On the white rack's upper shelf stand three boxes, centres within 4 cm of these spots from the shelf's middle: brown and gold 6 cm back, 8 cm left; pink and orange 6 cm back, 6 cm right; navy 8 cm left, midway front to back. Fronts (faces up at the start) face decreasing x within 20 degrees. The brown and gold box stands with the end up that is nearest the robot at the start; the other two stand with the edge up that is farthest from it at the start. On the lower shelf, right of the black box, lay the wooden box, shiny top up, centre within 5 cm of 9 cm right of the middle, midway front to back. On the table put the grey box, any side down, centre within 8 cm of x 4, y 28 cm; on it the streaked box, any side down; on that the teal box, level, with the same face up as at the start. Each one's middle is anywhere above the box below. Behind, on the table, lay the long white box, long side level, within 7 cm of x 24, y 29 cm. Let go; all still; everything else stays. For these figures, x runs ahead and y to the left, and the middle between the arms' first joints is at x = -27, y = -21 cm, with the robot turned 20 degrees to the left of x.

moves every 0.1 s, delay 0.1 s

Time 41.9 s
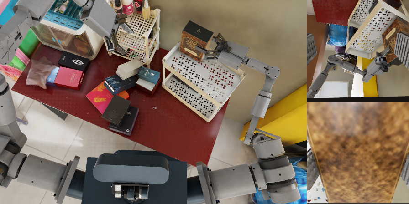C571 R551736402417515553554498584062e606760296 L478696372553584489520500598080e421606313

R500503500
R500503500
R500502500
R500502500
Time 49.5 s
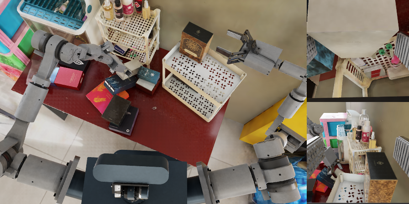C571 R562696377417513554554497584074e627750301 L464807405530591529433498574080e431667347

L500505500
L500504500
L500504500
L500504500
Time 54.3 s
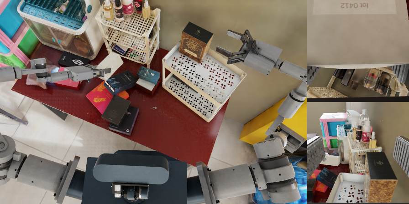C571 R562696377417513554554498584074e627750301 L439784391566559547425545549055e328695328

L483486490500491484490
L489492495500494490490
L495500498499498497490
hold
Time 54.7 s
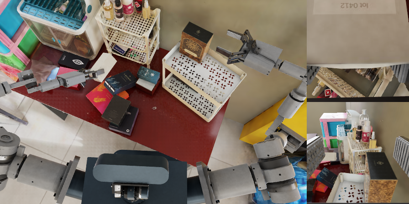C571 R562696377417513554554498584074e627750301 L433780388570548552429557542055e319707312

hold
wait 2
L499502503501500501490e501504499
L497509512504500504490e504511500
L493517522508500508490e509519501
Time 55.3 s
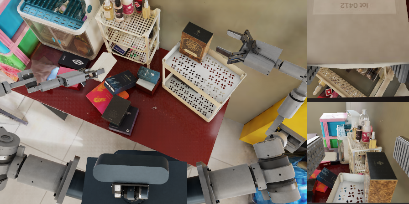C571 R562696377417513554554497584074e627750301 L433781389570548553429555543055e320708312

L490525529510499511490e513526502
L488532533510499514490e517530503
L486538534510500516490e520532503
L481543531509499516490e521532500
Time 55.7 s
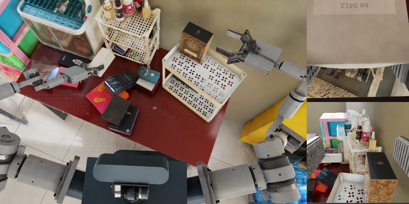C571 R562696377417513554554498584074e627750301 L428792402560551561420533551055e325719313

L481545525507499517490e522532498
L481545519505500516490e521529497
L485541511503500513490e518524497
L488532506502500510490e515519497
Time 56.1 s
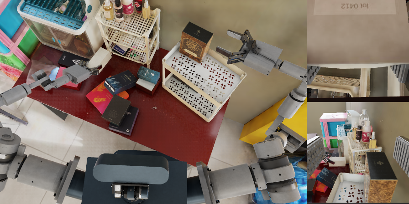C571 R562696377417513554554498584074e627750301 L420811413547558567416507553055e333731312

L494520502501500506490e509511497
L498508500e504504499
hold
hold
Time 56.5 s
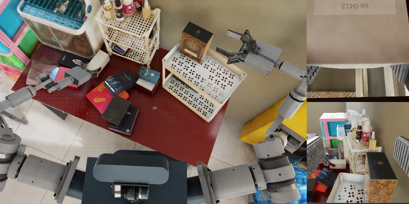C571 R562696377417513554554498584074e627750301 L417819414542560568415500553055e337736311

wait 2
L500503500
L500507501
L500509500
L500508500
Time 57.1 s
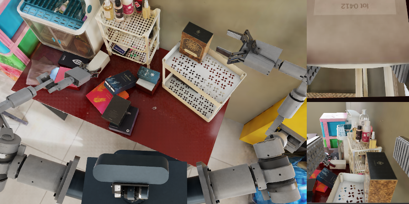C571 R562696377417513554554498584074e627750301 L417820414542560568415500553055e338736311

L500506501
L499506501
L499505500
L500505500
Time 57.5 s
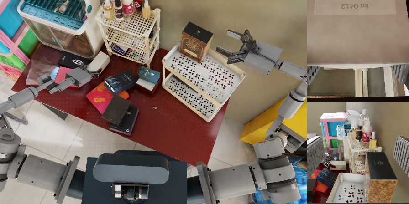C571 R562696377417513554554498584074e627750301 L417823414542560568415500553055e339737311

L501505500e503506497
L500504500
L499504500
L499503501
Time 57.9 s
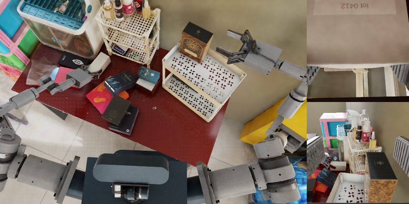C571 R562696377417513554554498584074e627750301 L417825414542560568415500553055e340739311

L499503500
L500503500
L500503500
L500502500
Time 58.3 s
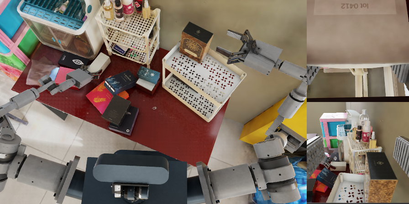C571 R562696377417513554554498584074e627750301 L417826414542560568415500553055e341739311

L500502501500500499490
L500502501
L500502500
L500502500
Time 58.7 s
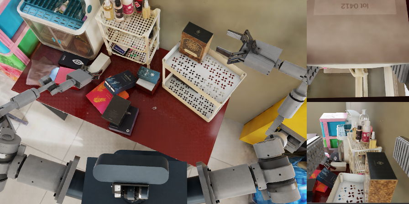C571 R562696377417513554554498584074e627750301 L417827414543559568415500553055e341739311

L499503500
L500503500
L500502500
L500502500
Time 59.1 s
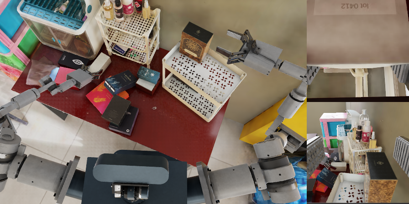C571 R562696377417513554554498584074e627750301 L418827415543559568415501553055e342739311

hold
hold
hold
hold
L499500500500500500519
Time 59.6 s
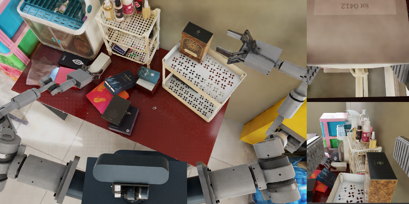C571 R562696377417513554554498584074e627750301 L418827415543559568415501553055e342740311

L499500500500500500519
L500500500500500500518
L500500500501500500508
hold
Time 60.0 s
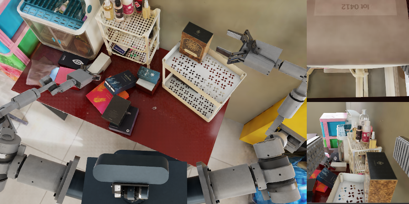C571 R562696377417513554554498584074e627750301 L418827415544559568415501553072e342740311

hold
hold
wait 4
L491484485
L483467469
